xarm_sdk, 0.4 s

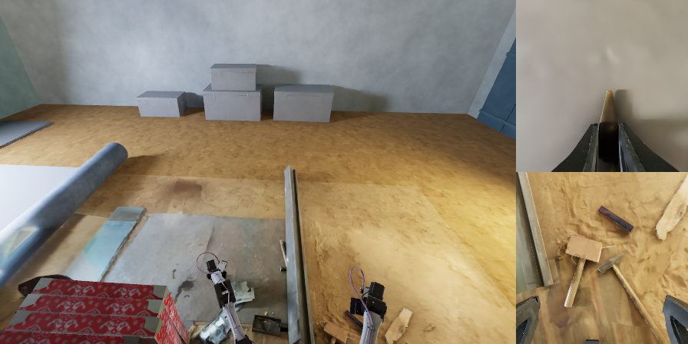R 277 -270 431, 46 0 -89, 0 -100 0, 90. L 523 608 14, 65 -2 -76, -3 -100 1, 14. Camera -512 7 1625, 81 26 -53, 30 -95 0
right.set_servo_cartesian([276.7, -269.8, 430.6, 179.7, -27.1, 0.1])
right.set_gripper_position(850)
left.set_servo_cartesian([522.6, 607.7, 13.8, 179.6, -40.8, -1.3])
left.set_gripper_position(133)

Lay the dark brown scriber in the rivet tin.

right.set_servo_cartesian([276.7, -269.7, 430.7, 179.7, -27.1, 0.1])
left.set_servo_cartesian([506.9, 592.5, 62.3, 179.6, -38.5, -6.6])
left.set_gripper_position(68)
